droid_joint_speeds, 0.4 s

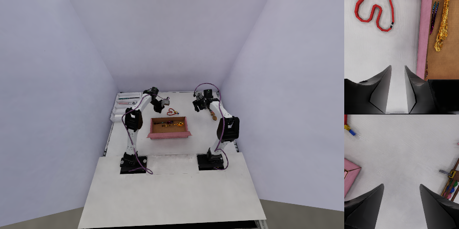R joints 4 100 78 -33 -15 -27, 426 -249 143, 55 29 -78, 55 -83 8, 63. L joints -20 130 117 -67 31 66, 426 97 100, -2 -53 -85, -100 -3 4, 22. Camera -167 16 957, 54 -3 -84, -3 -100 1

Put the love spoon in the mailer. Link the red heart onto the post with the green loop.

[-0.28, -0.12, -0.23, 0.18, -0.04, -0.01, 0.33, -0.06, 0.05, 0.05, 0.04, 0.00, -0.10, 0.75]
